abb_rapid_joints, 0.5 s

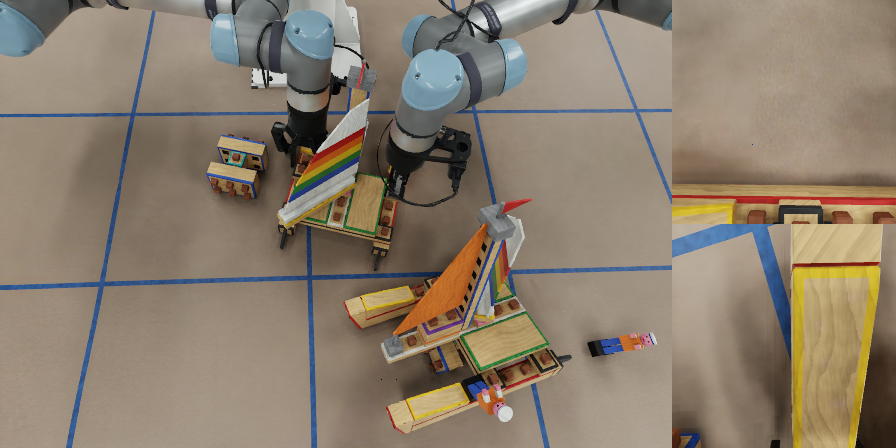R joints 17 -46 89 -91 92 273, 356 -11 23, 17 -5 -98, 28 96 0, 50. L joints -33 -123 -96 -93 -113 -140, 438 165 63, 0 -1 -100, 96 -28 0, 31. Camera 851 -9 816, -41 6 -91, 5 100 5
T_ROB_R: MoveAbsJ [17.1,-45.6,89.0,-90.9,91.7,273.5], vmax, fine, tool0;
T_ROB_R: g_MoveTo 50.0;
T_ROB_L: MoveAbsJ [-33.3,-123.2,-95.8,-92.8,-112.6,-140.5], vmax, fine, tool0;
T_ROB_L: g_MoveTo 30.8;

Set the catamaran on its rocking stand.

T_ROB_R: MoveAbsJ [17.0,-45.6,88.7,-90.7,91.6,273.5], vmax, fine, tool0;
T_ROB_R: g_MoveTo 49.4;
T_ROB_L: MoveAbsJ [-33.3,-123.1,-95.7,-92.7,-112.6,-140.5], vmax, fine, tool0;
T_ROB_L: g_MoveTo 31.4;
